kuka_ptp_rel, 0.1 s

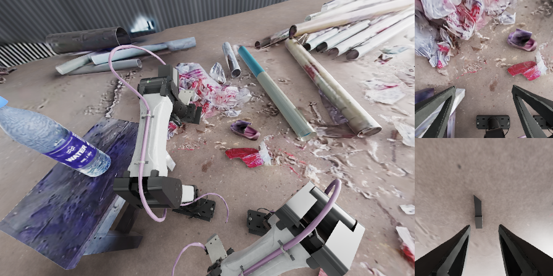R joints 137 88 46 -49 0 88, -167 -12 37, 1 -1 -100, 75 -67 2, 45. L joints 13 75 92 -80 5 12, 275 220 304, 45 1 -89, 1 -100 -1, 90. Camera -93 -7 707, 56 24 -80, 24 -96 -12

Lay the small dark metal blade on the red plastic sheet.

R: PTP_REL {A1 -0.04, A2 0.53, A3 0.07, A4 0.53, A5 -0.01, A6 -0.04}
R: GRIP(43.3)
